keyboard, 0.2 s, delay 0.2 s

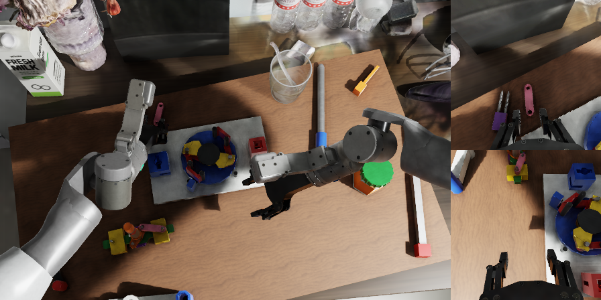R 53 904 210, -69 70 -16, -24 -1 97, 56. L -151 944 380, 13 70 70, 98 1 -19, 28. Camera 1042, 0 95 32, 100 0 0

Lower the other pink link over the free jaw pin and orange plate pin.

L> d1 f5 w4
